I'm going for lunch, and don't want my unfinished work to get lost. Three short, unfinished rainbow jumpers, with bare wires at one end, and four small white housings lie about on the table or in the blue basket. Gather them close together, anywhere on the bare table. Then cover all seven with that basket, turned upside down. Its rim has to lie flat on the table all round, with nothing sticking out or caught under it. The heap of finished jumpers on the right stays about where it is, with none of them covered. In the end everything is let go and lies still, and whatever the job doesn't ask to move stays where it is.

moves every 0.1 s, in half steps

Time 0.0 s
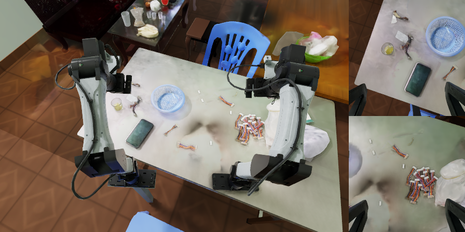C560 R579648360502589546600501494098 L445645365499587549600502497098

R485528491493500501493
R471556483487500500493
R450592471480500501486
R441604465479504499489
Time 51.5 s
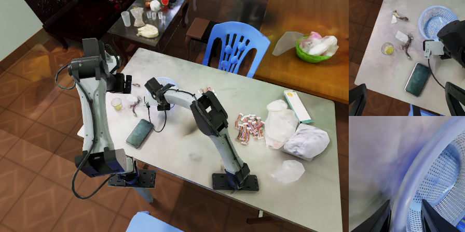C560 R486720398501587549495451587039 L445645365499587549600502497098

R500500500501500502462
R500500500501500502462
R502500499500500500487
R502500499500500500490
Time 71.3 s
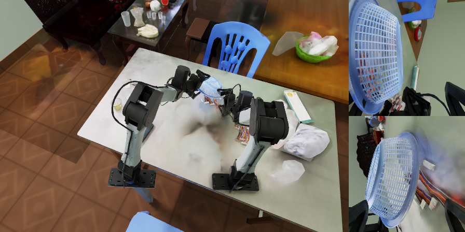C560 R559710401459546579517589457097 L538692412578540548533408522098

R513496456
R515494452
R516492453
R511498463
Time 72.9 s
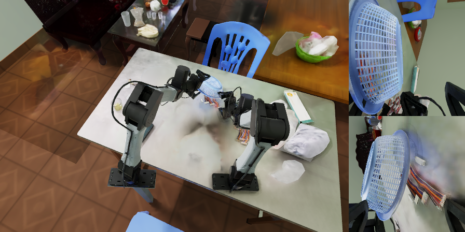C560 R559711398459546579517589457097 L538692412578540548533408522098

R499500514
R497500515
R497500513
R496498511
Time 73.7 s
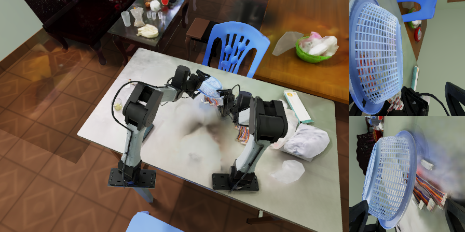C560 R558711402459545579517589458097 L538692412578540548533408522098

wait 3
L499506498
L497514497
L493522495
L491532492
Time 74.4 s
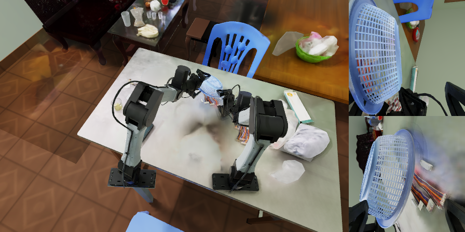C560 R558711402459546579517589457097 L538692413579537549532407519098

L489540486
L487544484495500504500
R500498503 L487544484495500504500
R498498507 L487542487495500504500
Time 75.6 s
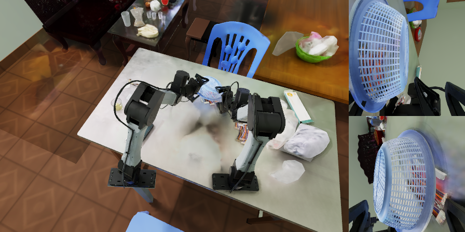C560 R557711407459544580516590459097 L537698411578539548533408521098

R501498486 L493508498
R508496468 L497502500
R502496455500504500500
R493490444502508499500
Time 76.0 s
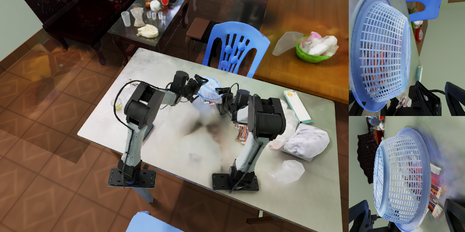C560 R557711404459545580516589458097 L536699411578540548534408522098

R479490458502514499500
R469492474500518500500
R472494484500516500500
R488500492498514501500
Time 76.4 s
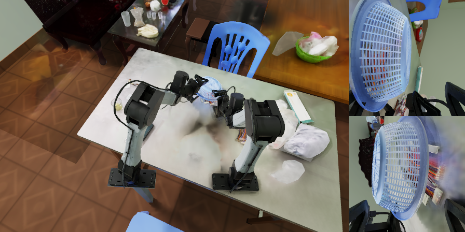C560 R552711401464545582514589458097 L536699411578540548534408521098

R498500501500512500500
R497500505500508500500
R495502509
R496502508
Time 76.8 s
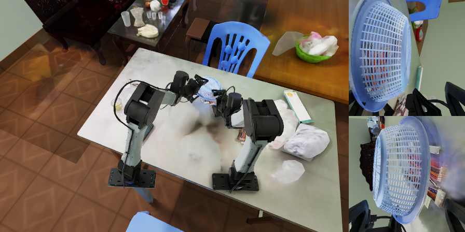C560 R552711402467544583512590457097 L536699411578540548534408521098

R494500512
R493500513
R495500509
R495502507
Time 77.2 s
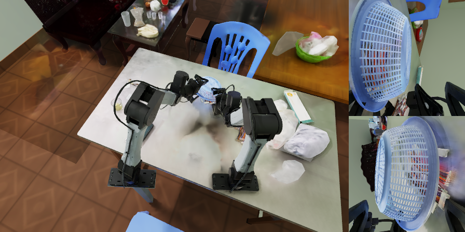C560 R551711405468544584512590458097 L536699411578540548534408521098

R493504508
R493504508
R495504504
R496506498
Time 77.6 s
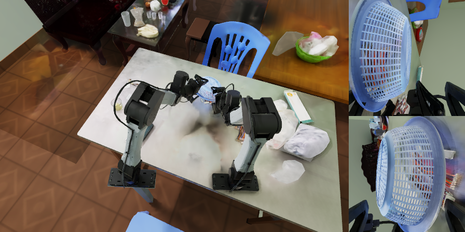C560 R551710406468543584512590458097 L536699411578540548534408521098

R496506498
R496506498
R496506498
R496504498
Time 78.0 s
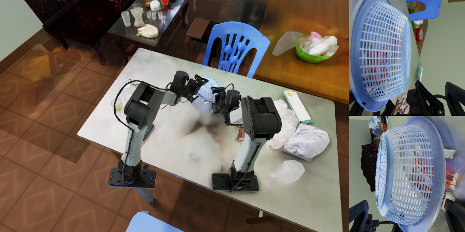C560 R551710406468544584512590458097 L536699411578540548534408521098

R497504497
R499504498
R500504497
R500504497
R500504497
R500502497
R500504497
R499502498
hold
R501498494
R502492490
R509490472
R515486455
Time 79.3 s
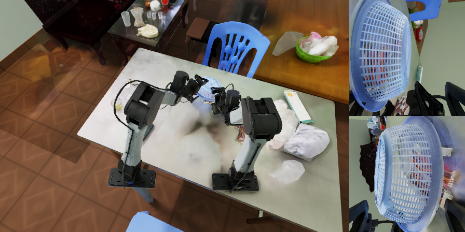C560 R551711404468545583512589456097 L536699411578540548534408521098

R521480440
R527468437502498499500
R531454436500498497500 L502500499
R531444436501498494500 L503498495500496500500
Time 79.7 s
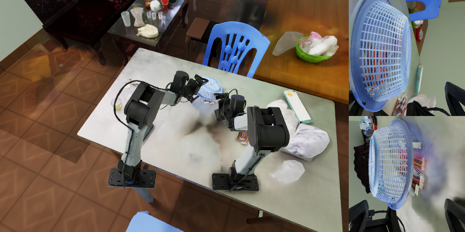C560 R554710393469551580512586450097 L536699411578540548534408521098

R527438442502496493500 L508500491500492500500
R526444446502496493500 L510500487500488500500
R516460466506496495500 L512500483500482500500
R507474484509496495500 L515506475497480500500
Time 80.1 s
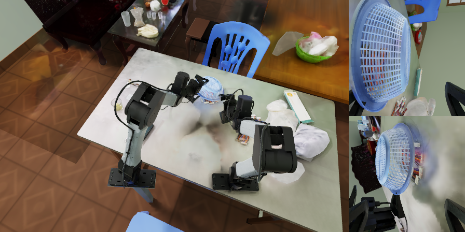C560 R557703387470553579513584448097 L538699410576539551533408522098

R502490490506496498500 L516502472497478500500
R504492489 L511494476498476501500
R504492489 L509488480500474500500
R505492491 L509486480502474499500
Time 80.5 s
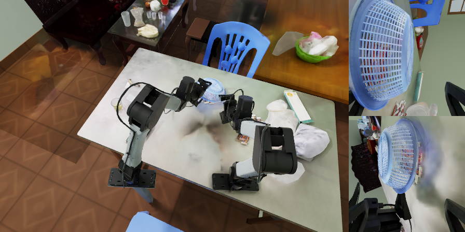C560 R558702386469553579514585449097 L541701407571541557532409526098

R503492495 L506488482502476499500
R502494499 L503490485500478500500
R500494500 L498490488502482499500
R501494502 L497488490502484499500
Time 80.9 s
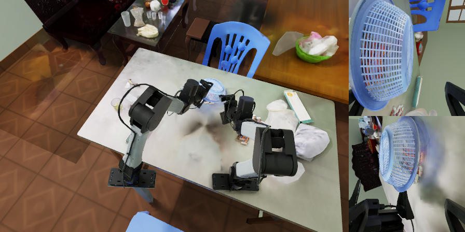C560 R558702385469552579515585450097 L543701406567541562530409528098

R501496502 L496488488502488499500
L497488487502492499500
L497488487502494499500
L497488487
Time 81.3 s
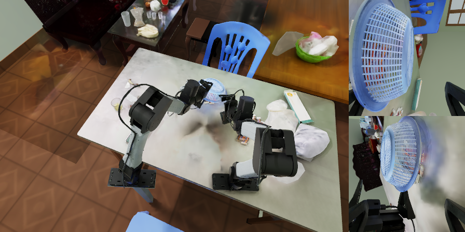C560 R558701385469552580515585450097 L543701406565541564529409528098

L499488486
L499488486
L500488490
L499492496
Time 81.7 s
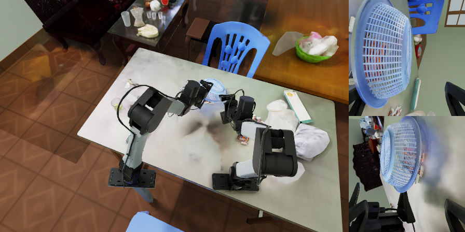C560 R558701385469552580515585450097 L543699404565540565529408528098

hold
hold
hold
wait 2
R525502518497498500500
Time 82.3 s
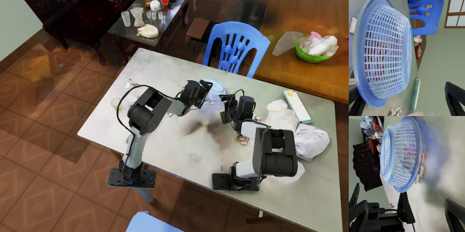C560 R558702385469552580515585450097 L542699404564540565528408529098

R549504535
R547502539496496498500
R543494550497490497500
R545490559497488497500
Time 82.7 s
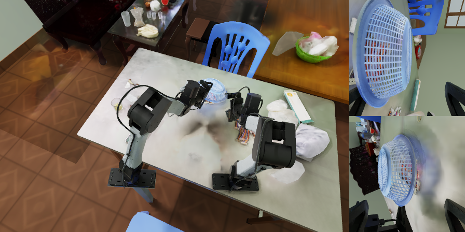C560 R567704390470555578514583446097 L542699404564540565528408529098

R555492568499488496500
R537490552502490496500
R529494559500488497500
R525498570499488498500
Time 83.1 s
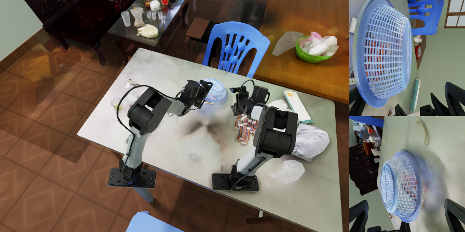C560 R575704399468557576517582445097 L542699404564540565528408529098

R534500583499488498500
R529502584497490497500
R525504588499490496500
R520506589499490496500
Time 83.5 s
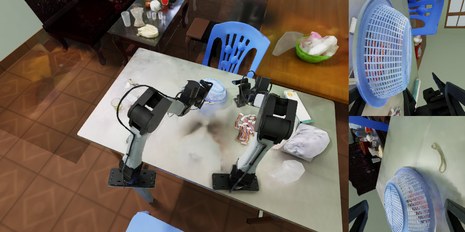C560 R580705412466559573519580444097 L542699404564540565528408529098

R510510589499490498500
R502512591499490498500
R488512587500492500500
R477514583500492500500
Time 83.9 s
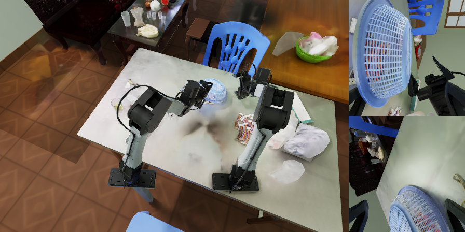C560 R583707426465560572522580444097 L542699404564540565528408529098

R464518580500494500500
R464520580
R474518554
R478520546
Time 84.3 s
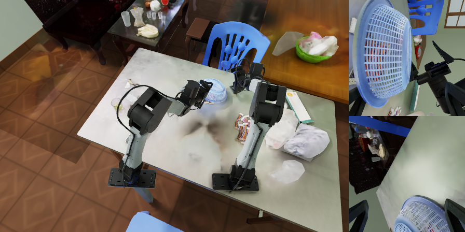C560 R578708436463559572524581446097 L542699404564540565528408529098

R480520545496500501500
R480520539
R476522522
R476522509
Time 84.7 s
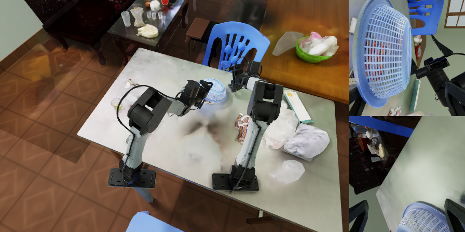C560 R577710439463559571524580446097 L542699404564540565528408529098

R477518503
R475520497
R474522490
R474520487493502501500
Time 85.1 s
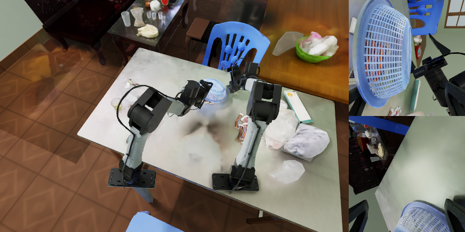C560 R574712439463560571524580445097 L542699404564540565528408528098

R474508490
R475498492
R473496489
R473496489
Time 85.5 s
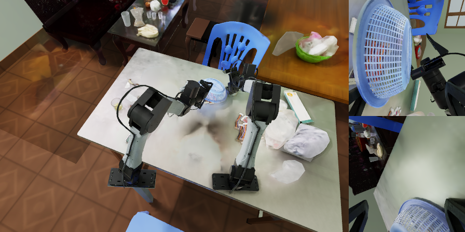C560 R573713437463560571524580444097 L542699404564540565528408528098

R477496490
R479496494
R483496495
R483496495
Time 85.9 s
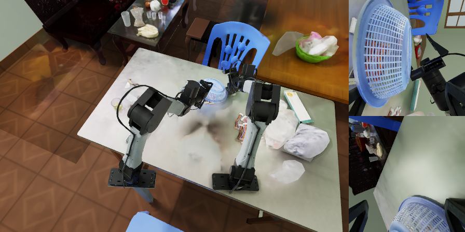C560 R572713437464560571524580444097 L542699404564540565528408528098

R483496495
R483496495
R483496498
R489496499
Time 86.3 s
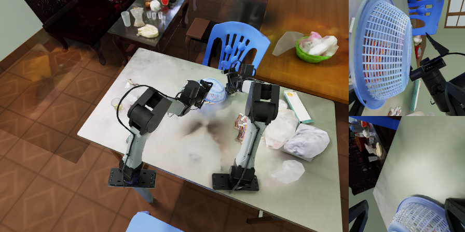C560 R570713436464561570524579444097 L542699404564540565528408528098

R497496500
R503496500
R503496500
R503496500
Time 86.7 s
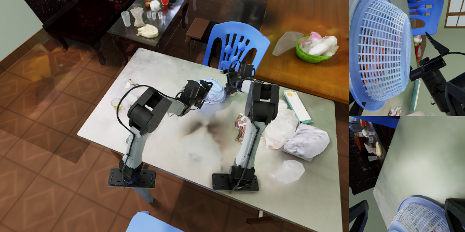C560 R570713436463561570523579443097 L542699404564540565528408528098

R503496500
R503496500
R503496500
R501496502
R501496502
R501496502
R501498502 L500502497
L502504493
L504508489
L503514485
L501520486
